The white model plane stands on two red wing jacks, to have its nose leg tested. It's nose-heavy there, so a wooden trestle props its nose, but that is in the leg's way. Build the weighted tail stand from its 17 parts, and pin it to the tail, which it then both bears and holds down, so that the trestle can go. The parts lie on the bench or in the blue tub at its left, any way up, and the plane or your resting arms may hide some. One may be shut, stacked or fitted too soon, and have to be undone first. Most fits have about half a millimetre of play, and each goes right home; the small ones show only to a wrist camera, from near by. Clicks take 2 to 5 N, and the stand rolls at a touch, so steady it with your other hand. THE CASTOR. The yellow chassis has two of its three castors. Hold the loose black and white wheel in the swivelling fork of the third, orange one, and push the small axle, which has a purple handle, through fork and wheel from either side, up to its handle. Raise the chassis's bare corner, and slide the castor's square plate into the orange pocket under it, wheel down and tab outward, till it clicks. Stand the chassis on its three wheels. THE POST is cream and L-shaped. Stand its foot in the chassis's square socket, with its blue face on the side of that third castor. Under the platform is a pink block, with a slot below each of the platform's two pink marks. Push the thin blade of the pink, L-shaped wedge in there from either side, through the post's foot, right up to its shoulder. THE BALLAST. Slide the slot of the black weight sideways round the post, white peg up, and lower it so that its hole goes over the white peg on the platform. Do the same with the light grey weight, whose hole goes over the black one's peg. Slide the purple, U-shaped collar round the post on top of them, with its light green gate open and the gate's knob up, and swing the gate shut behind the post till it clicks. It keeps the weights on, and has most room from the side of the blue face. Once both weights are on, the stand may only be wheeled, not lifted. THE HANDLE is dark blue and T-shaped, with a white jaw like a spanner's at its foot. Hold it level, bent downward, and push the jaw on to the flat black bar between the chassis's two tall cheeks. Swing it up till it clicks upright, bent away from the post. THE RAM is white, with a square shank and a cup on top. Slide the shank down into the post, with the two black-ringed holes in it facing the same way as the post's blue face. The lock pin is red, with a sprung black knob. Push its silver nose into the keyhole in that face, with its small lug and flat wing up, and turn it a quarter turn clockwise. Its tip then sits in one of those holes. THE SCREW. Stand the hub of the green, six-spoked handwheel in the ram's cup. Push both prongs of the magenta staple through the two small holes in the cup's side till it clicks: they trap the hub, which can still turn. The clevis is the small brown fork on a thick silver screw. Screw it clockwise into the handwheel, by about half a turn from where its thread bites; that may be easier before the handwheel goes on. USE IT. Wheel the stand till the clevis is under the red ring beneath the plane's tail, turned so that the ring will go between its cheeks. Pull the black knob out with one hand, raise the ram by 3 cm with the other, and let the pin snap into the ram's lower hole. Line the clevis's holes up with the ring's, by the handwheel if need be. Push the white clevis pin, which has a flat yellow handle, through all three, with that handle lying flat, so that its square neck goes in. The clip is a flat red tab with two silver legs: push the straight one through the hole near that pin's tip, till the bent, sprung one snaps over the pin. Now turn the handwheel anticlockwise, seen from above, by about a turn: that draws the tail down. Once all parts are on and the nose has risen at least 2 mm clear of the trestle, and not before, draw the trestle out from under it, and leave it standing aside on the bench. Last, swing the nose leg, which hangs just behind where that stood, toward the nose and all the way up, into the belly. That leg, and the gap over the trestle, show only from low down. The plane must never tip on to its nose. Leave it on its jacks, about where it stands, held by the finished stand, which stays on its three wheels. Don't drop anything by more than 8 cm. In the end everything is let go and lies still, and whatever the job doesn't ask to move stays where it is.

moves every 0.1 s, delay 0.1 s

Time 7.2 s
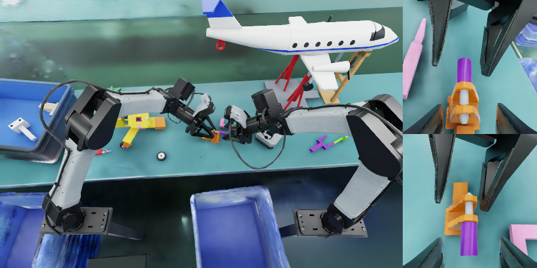C560 R520670348423563512517503598047 L512671348581545463482460410044

R493504500500500498500 L503505500
R494503500 L503505500
R494502501 L501506500
R493498501 L500506500
R493497502 L498507500
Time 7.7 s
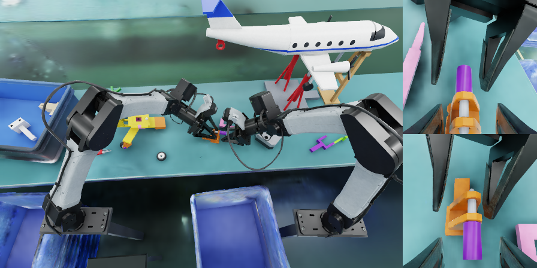C560 R520673348424564511517504598047 L514671348582545464481461410044

R493496502 L498506501
R494497502 L498506501
R494497502501501499476 L498506501499499502484
R495496503501501500476 L498506500499499502484
R496496505501501500488 L498505500499499502492
R498496504 L498502500
